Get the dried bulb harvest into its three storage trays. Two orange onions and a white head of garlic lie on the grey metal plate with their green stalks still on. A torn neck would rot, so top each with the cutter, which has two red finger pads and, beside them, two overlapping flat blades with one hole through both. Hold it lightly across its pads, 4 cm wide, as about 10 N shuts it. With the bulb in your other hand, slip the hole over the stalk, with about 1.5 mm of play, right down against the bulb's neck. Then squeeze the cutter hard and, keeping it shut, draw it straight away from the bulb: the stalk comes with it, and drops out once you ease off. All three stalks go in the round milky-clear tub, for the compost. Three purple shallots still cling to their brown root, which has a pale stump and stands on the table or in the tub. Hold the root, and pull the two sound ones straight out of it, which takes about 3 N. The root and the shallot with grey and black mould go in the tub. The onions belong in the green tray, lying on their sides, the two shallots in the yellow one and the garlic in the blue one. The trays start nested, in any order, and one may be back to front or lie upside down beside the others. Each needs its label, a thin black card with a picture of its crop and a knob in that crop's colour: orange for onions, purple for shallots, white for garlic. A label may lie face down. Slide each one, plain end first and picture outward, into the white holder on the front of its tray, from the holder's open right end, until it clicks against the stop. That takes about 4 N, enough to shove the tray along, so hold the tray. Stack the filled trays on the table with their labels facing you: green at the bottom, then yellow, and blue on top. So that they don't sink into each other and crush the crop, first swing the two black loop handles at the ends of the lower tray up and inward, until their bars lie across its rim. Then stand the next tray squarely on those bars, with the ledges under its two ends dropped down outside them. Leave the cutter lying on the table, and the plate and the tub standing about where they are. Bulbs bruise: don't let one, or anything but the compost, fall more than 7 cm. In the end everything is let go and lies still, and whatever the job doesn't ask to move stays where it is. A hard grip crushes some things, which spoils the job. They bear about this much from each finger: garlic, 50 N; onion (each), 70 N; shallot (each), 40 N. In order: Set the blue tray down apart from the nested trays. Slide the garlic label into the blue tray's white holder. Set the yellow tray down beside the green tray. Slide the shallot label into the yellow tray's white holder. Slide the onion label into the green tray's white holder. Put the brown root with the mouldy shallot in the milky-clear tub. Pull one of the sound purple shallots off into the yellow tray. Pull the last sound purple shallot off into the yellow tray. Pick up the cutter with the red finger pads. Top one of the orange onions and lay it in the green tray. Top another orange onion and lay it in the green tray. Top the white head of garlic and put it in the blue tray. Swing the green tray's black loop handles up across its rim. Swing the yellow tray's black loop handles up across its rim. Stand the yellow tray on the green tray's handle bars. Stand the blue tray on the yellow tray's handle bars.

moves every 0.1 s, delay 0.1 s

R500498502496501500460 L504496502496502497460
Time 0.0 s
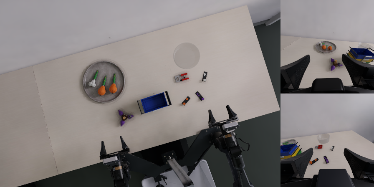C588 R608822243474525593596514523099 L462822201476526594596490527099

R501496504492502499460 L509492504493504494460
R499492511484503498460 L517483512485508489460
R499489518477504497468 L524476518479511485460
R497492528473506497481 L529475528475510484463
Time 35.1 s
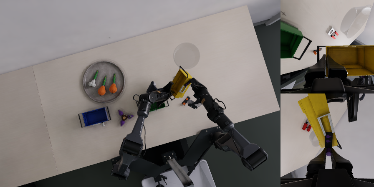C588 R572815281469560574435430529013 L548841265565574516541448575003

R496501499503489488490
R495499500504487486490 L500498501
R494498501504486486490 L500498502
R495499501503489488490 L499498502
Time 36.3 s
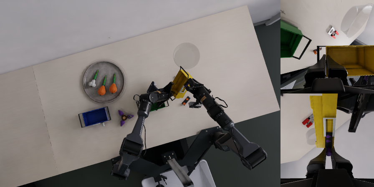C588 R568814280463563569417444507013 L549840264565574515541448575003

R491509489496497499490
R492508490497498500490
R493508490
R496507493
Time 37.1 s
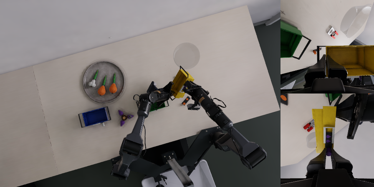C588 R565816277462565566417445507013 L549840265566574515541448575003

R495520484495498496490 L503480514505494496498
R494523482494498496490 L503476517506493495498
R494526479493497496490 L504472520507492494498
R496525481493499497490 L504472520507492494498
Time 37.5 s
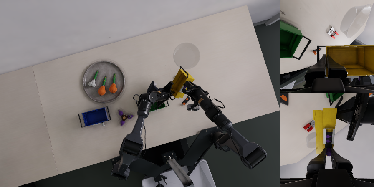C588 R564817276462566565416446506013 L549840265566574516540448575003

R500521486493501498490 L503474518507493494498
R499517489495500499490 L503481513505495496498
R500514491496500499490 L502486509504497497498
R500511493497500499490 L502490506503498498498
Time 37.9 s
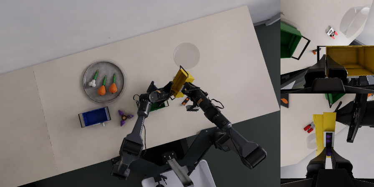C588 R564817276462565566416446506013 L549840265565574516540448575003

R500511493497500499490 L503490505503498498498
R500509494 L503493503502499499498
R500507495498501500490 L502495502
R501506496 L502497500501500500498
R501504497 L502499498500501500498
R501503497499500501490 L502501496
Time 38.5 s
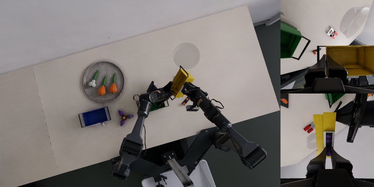C588 R564817276463565566416446507013 L549840265565574516540448575003

R500501498 L502503495499502501498
R500501498 L502503495
L502502495
L502502497
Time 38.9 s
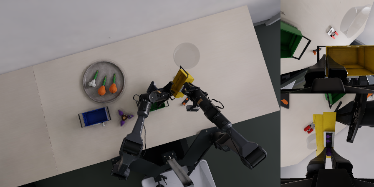C588 R564818275462566565417445507013 L549840265565574516541448575003

L502502497
L502502497
L502502497
L501501497
L500501498
L500501498
hold
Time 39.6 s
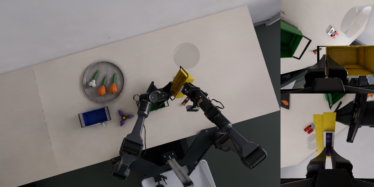C588 R564818275462566565417445507013 L549841264565574515541449575003

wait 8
R500499500501501500514
R500499500501501500514
R500499501500501500510
hold
hold
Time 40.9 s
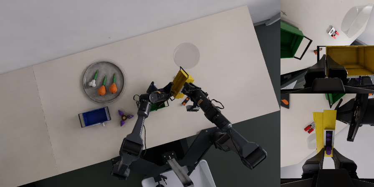C588 R565818275463566566417445507025 L548841264565575515542448575003

hold
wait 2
R501497496
R502495492
R507485484
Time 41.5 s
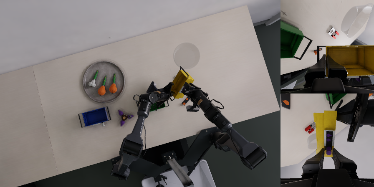C588 R565817274463566565416446507025 L548841264565575515542449575003

R512477478
R513478477 L495494507504501502498
R512482479 L489488512509502505498
R505485490498502503507 L475480521517505512498
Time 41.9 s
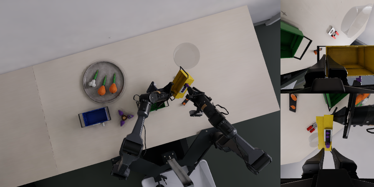C588 R568810267463566566417445508025 L548840265564575516543448573003

R499486499497505507507 L463474528524507519498
R491483505493511514500 L449477533526508525498
R487480508489517520500 L440483535526508529498
R486486509484522523500 L433497532522509533498
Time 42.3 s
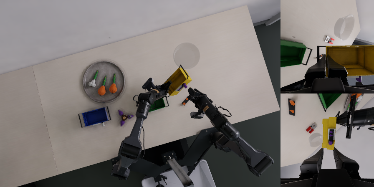C588 R567804268461564566425436519032 L535833272548583529563445555003

R487493507481524524500 L429509529518509535498
R488502504479525523500 L427522523512510537498
R489508503477525522500 L426530518508511537498
R490515501476526520500 L430541509502511535498
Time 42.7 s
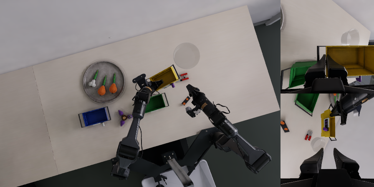C588 R563803270462568562453428551032 L514837279518591538586467538003

R491520499475526518500 L433551502497511533498
R494527496475527515500 L448553499496509526498
R495531494474527513500 L462549498496507519498
R497537491474528511500 L479538501498504510498
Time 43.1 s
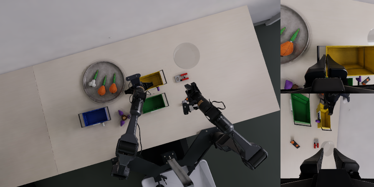C588 R561810269466578553485440578032 L496852277495594533596496528003

R498541489473528509500 L489529503500502505498
R501546486473529506500 L494519504
R504550483473529503500 L495513504
R507553480473530500500 L495509503
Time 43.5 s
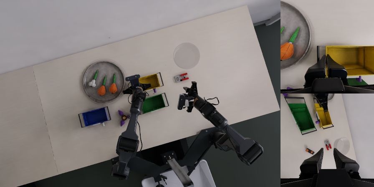C588 R561823265474589539517465592032 L495858277492594532597499526003

R510555477473530497500 L495507502
R513556473474530494500 L496507502500500501514
R515556471474530492500 L496507502500500501508
R517554470477528491500 L496506501
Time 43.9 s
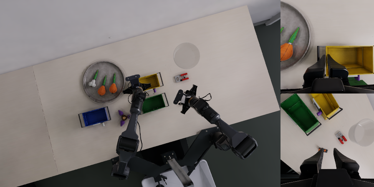C588 R564840257488598518547489588032 L495858278492594534597499526012

R518553470479526490500 L496506500
R514542477485518492500 L497503498
R510531485491511494500 L498499496
R506518492495505497500 L500489492499500500504
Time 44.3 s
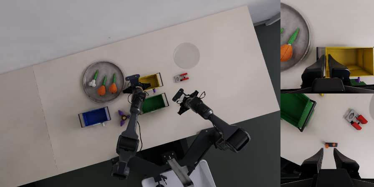C588 R568853250499600502565499576032 L494859278492594534597499526010

R503510496498503498500 L501480489
R502506497 L503469486499498499510
R502505498 L505461484500496497508
R502505498 L507463486500487491500
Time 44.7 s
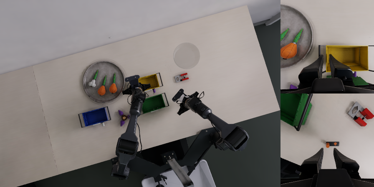C588 R568855249500600501567499574032 L494851276491594534596499528021

R502505498 L509468488500479485500
R502504498 L512476489499473480500
R501503499 L513480491499470478500
L513483491497468477500
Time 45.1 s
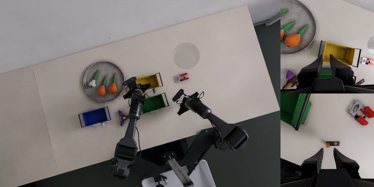C588 R569856249501600500567499574032 L496844273498594533584483552021

L513485490496468477500
L513488488494468477500
L513490487493468478500
L513495485490468479500
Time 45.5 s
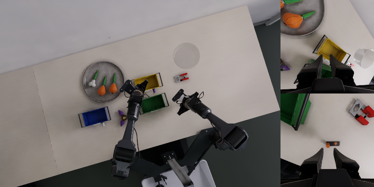C588 R569856249501600500567499574032 L500841271509595530553470579021

L514498482488468479500
L514502479486469480500
L514504478485469480500
L514507477484469481500
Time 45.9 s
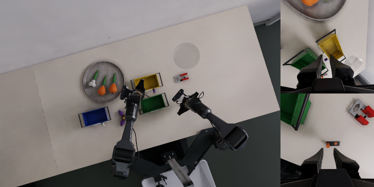C588 R569856249501600500567499574032 L503842266519596523515474596021

L514509476482469482500
L514511477482472484500
L514514478483475486500
L512515483487483490500
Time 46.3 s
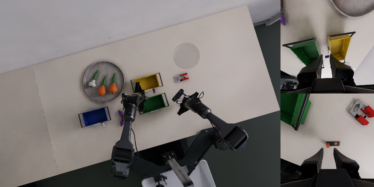C588 R569856249501600500567499574032 L506846260528595516478490597021

L511515487490489493500
L508510492494495496500
L506505494496498497500
L505502495498499498500
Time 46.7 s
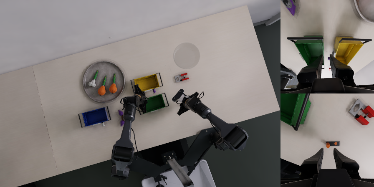C588 R569856249501600500567499574032 L508849257531594511469499595021

L505501496
L505501496
L505500497
L504500497
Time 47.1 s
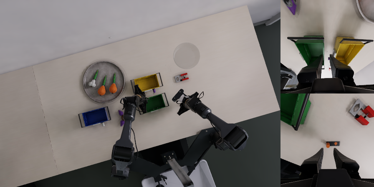C588 R569856249501600500567499574032 L508850257531594511468499595021

L503500497
L502500498
hold
hold
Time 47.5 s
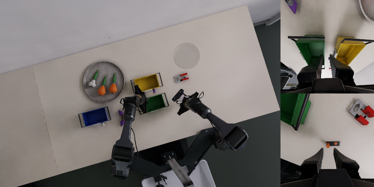C588 R569856249501600500567499574032 L509850257532594511468500595021

hold
R501503499500499501500 L501504499500502500500
R501507499 L502508497500503500500
R501514498500498500500 L505516496500504500500
R500519498 L506524496500504500500
R500522499 L507526499500503500500
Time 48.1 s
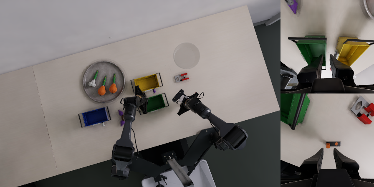C588 R569860248501600500567499574032 L510853255533594509470501595021

R500523500 L507524501
R499520501 L506517502
R499517501 L504512502
R499512501 L502507502
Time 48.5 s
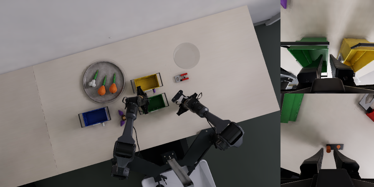C588 R570867248501600500567499574032 L512859255533594508471502596021

R499508501 L501504501
R500504500 L500503501
R500501500 L500502500
L500502500501501501479
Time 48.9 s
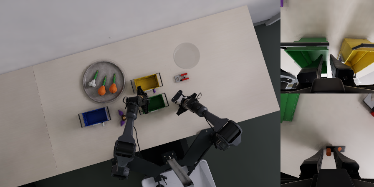C588 R570869248501600500567499574032 L512860255533594509471502596021

L500502500501501501479
L500502500501501500492
hold
hold
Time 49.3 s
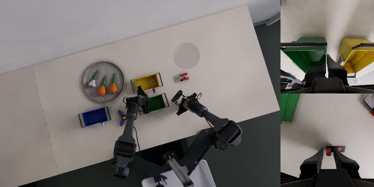C588 R570869248501600500566499575032 L512860256533594509472500596003

hold
R500500501500499501468
R500500500500500500468
R499500500500500500483
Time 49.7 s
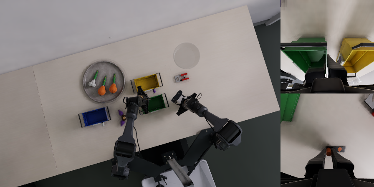C588 R570869248501600500565499576013 L512860256533594510472500596003

R499499500500500500488
R500499500500501500488
R500500500500501500488
L500495500
L500488500
R500493500 L501477499499499499498
R499487501 L502466500499498499498
R500475499500505503490 L511464499497493492498
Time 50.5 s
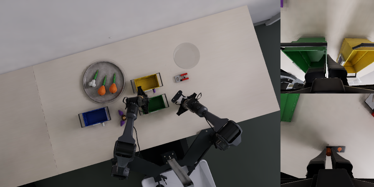C588 R570868248501600500565499576013 L512858255533594508472502596003

R499466498500510506490 L521467499496487485498
R496463496500520512490 L530476499493480478498
R495464494499528516490 L535482499490475473498
R493467494498533518490 L532484503489472472498
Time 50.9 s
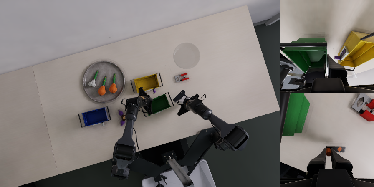C588 R568857247490600501577507564013 L521853253549587507458516589003

R492470495497535520490 L528483508489470472498
R490470501496536521490 L522483514488469474498
R488469505496536522490 L518483517488468475498
R487467509495536522490 L512485519488467476498
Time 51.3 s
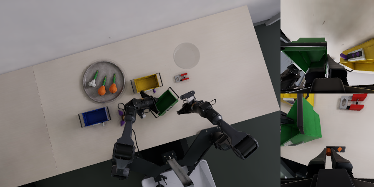C588 R565848245470595505592527529013 L529851254566573517438541568003

R487466511495535523490 L507486520487467477498
R489466514494535523490 L503488519490473481498
R489466517493534523490 L500488517492480485498
R490465520492534523490 L500488512496488490498
